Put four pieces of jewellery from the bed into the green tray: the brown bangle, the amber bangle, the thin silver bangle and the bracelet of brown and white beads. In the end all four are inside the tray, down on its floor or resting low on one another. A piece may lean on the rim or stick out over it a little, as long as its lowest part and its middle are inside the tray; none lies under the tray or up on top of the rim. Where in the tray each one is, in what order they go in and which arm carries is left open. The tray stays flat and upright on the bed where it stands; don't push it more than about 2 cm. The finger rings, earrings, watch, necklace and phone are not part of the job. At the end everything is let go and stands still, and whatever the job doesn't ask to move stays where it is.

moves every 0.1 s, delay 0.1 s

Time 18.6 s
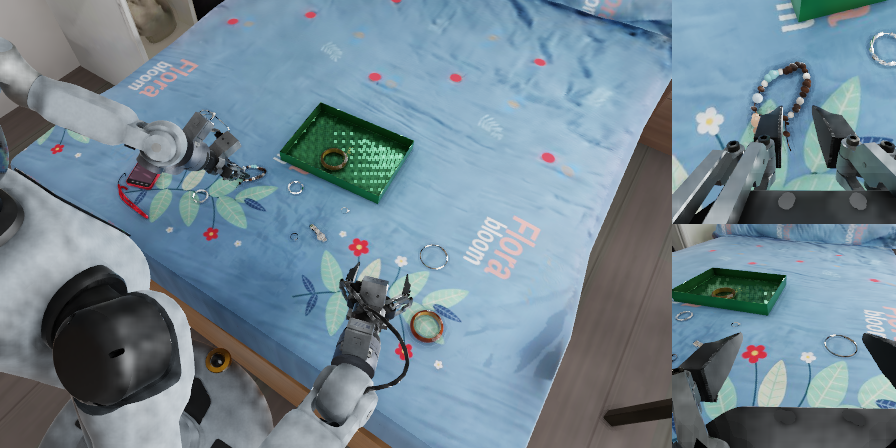C557 R523718369531530590595499468099e446682229 L440747453543581539568500426028e329649440

L515511505500503500500
L517517508500503500500
L512518510
L508517509501501501500
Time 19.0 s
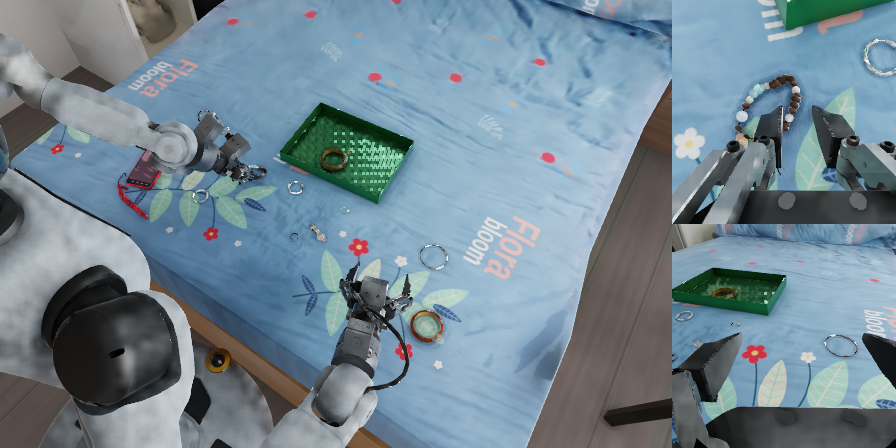C557 R523718369531530590595499468099e446682229 L446752455544581538565499424028e333651441

L505512506
L503509503
L502504502500500500472
L500503501500500500472
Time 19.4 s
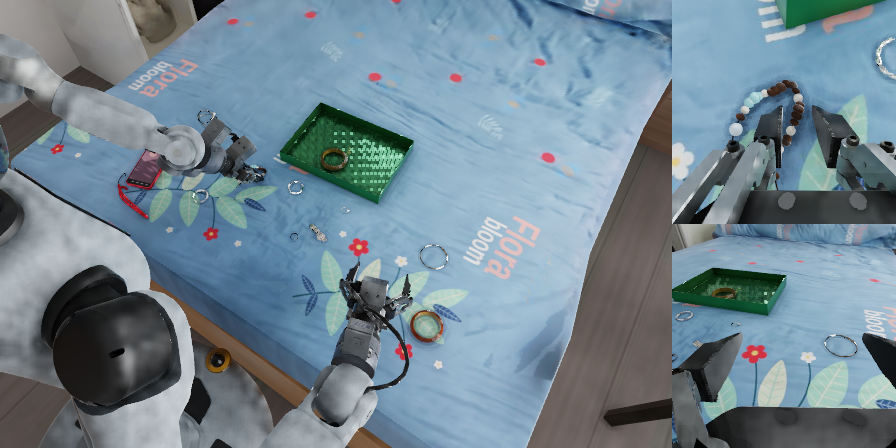C557 R523718369531530590595499468099e446682229 L448755457544581538565500424018e336653441

L500502500500500500482
L500502499499500500494
L499502499499501500494
L499502499500501500494
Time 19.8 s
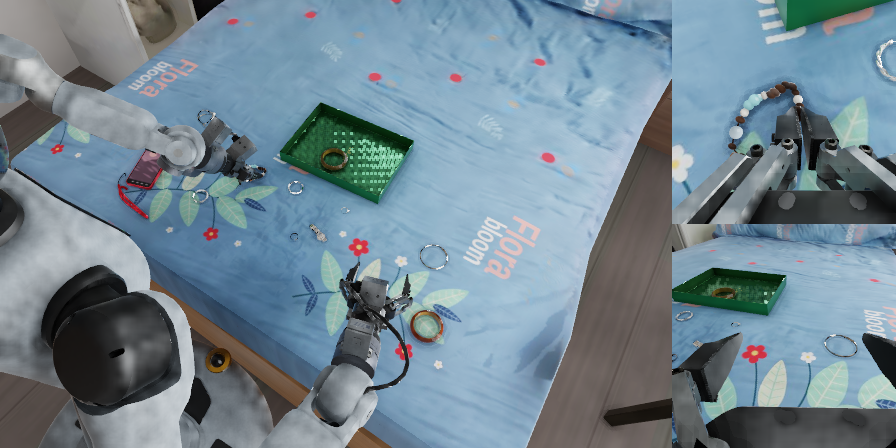C557 R523718369531530590595499468099e446682229 L448755457545581538565500424007e336653441

L499495500
L499488500
L504472502
L510458504e495492501
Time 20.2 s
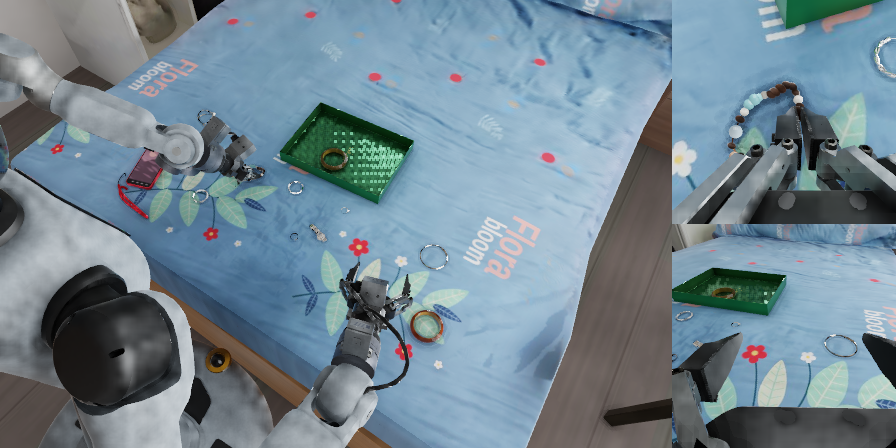C557 R523718369531530590595499468099e446682229 L447751456543582537565500424007e335652441

L514462505e498495501
L512475503
L505489502
L505493501
